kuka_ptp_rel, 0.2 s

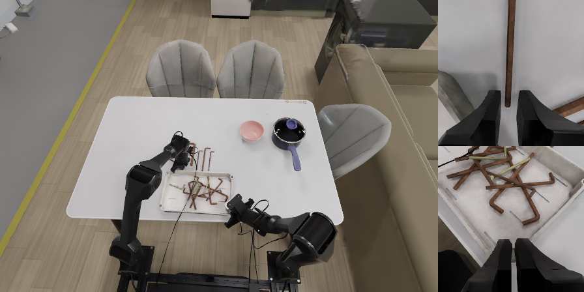R joints 46 86 -15 1 -21 -2, 203 -80 54, 48 50 -72, 72 -69 0, 2. L joints -19 130 -96 5 59 -82, 426 159 13, 6 8 -100, 86 -51 1, 15. Camera -140 -42 1045, 56 2 -83, 4 -100 0

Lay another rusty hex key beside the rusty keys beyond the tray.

R: GRIP(2.5)
L: PTP_REL {A1 -0.22, A2 -0.31, A3 0.61, A4 0.53, A5 -0.51, A6 -0.21}
L: GRIP(0.0)
